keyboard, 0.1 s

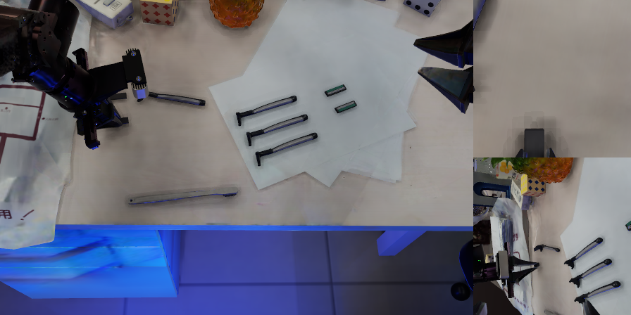R 275 505 402, -76 42 49, 45 89 -7, 54. L -162 678 401, 40 91 8, 23 -1 -97, 10. Camera 697, 4 89 44, 100 -5 0

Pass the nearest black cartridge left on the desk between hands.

R> a19 r4 s7 k1 e2 j5 L> d12 r16 s2 l5 x10
